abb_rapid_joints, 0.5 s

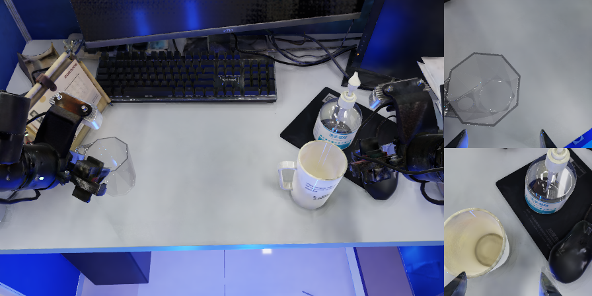R joints 7 49 46 -45 -7 -1, 254 -255 181, 61 19 -76, 20 -98 -8, 53. L joints -18 61 46 -35 8 11, 276 185 153, 52 -34 -78, -54 -84 0, 53. Camera -41 -6 627, 58 -3 -81, -6 -100 0
T_ROB_R: MoveAbsJ [7.3,49.4,46.2,-45.2,-6.9,-1.3], vmax, fine, tool0;
T_ROB_R: g_MoveTo 53.2;
T_ROB_L: MoveAbsJ [-18.2,61.3,46.2,-35.3,7.6,11.5], vmax, fine, tool0;
T_ROB_L: g_MoveTo 52.8;

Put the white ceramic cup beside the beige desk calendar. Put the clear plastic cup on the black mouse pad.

T_ROB_R: MoveAbsJ [10.8,54.7,49.7,-48.4,-4.8,-1.7], vmax, fine, tool0;
T_ROB_R: g_MoveTo 52.1;
T_ROB_L: MoveAbsJ [-21.2,68.6,54.4,-42.6,4.8,14.5], vmax, fine, tool0;
T_ROB_L: g_MoveTo 51.9;
